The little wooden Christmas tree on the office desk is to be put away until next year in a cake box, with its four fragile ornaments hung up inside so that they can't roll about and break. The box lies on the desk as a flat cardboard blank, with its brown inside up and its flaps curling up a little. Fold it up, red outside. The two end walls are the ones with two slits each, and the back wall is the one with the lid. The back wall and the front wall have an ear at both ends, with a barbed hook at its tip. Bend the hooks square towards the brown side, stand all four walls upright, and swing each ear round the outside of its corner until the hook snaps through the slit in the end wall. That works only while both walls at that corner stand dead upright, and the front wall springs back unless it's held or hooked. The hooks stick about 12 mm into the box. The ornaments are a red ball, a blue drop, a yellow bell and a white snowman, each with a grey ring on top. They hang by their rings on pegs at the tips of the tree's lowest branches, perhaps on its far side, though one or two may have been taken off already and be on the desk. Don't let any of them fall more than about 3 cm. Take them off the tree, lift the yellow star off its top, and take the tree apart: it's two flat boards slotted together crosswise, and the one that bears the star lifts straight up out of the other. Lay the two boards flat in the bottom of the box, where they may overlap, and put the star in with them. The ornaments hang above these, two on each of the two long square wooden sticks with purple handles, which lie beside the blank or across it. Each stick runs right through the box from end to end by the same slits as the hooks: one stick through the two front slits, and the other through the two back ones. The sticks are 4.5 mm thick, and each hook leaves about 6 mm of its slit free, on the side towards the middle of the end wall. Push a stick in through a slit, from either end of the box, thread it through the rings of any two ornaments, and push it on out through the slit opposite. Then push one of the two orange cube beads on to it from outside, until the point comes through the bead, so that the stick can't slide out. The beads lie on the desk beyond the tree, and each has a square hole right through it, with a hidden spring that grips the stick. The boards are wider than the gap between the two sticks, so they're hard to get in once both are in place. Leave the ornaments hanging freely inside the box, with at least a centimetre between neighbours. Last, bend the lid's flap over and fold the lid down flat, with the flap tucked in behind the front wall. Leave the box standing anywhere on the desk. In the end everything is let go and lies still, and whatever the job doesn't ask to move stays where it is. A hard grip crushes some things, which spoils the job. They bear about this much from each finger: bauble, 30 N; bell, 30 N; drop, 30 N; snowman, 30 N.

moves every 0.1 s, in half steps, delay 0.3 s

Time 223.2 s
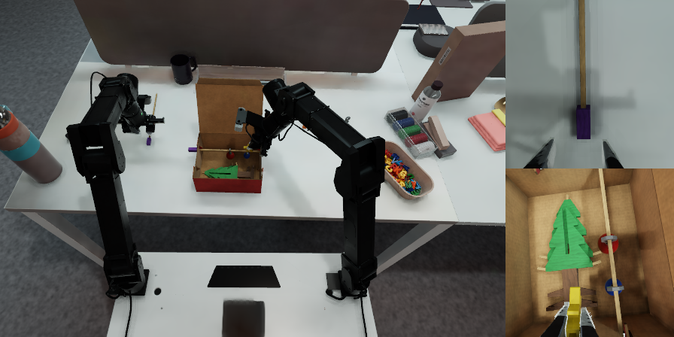C557 R502686392446584499509508599009 L412707420499598520600500505031

R447508455491464502500
R459510464491472502500
R454514455490468500500
R448512457490464500500
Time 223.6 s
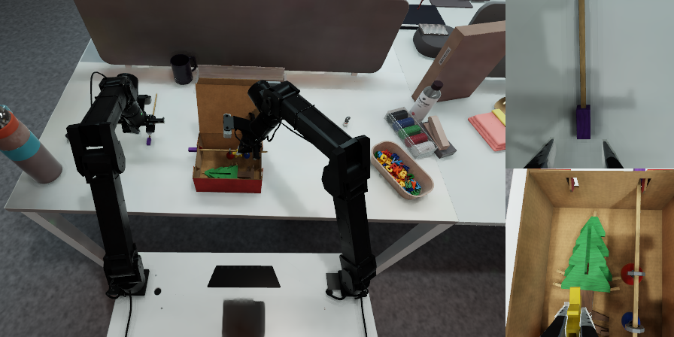C557 R493687387447584488491509599009 L412707420499598520600500505031

R447532463490474500500
R453548466489486499500
R460552488493498501500
R459556494
